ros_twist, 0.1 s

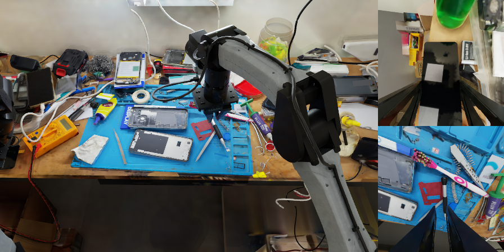R 421 -66 62, 4 1 -100, 27 -96 0, 21. L 325 507 24, -3 54 -84, 99 11 3, 71. Camera -123 -5 703, 62 0 -78, 0 -100 -1

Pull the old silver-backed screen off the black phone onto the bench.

right_twist: {linear: {x: 0.000, y: 0.000, z: 0.000}, angular: {x: 0.00, y: 0.00, z: 0.00}}
right_gripper: {position: 0.021}
left_twist: {linear: {x: 0.001, y: 0.000, z: 0.004}, angular: {x: 0.00, y: 0.00, z: 0.00}}
left_gripper: {position: 0.058}
